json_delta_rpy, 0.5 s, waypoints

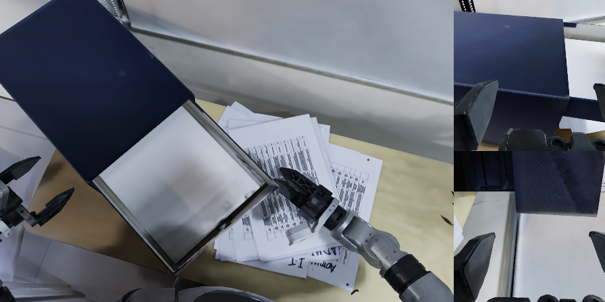R 276 -41 224, 46 89 -1, 2 0 100, 81. L 173 350 310, 83 -47 -29, -48 -87 2, 81. Camera 73 23 957, 30 7 -95, 21 -98 0

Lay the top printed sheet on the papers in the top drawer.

{"right": {"position": {"x": 3.1, "y": -3.2, "z": 1.7}, "rotation": {"roll": 0.1, "pitch": -0.3, "yaw": -0.3}, "grip": 0.50}, "left": {"position": {"x": -7.2, "y": 1.8, "z": 5.0}, "rotation": {"roll": -0.2, "pitch": -1.4, "yaw": -0.1}}}
